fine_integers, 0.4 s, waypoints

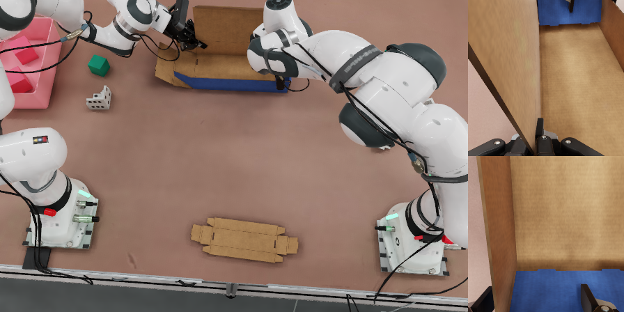R 487 -121 43, 1 -13 -99, 100 5 0, 89. L 603 160 50, 0 -76 -65, -100 2 -3, 4. Camera -302 3 1166, 39 1 -92, 7 -100 2
48736,-12087,4304,20992,21985,-1364,8880,60273,16015,5038,16892,-17405,8048,416

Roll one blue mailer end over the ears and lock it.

47585,-13663,2934,20745,21415,-2255,8880,59505,15402,4529,16641,-17416,7930,0
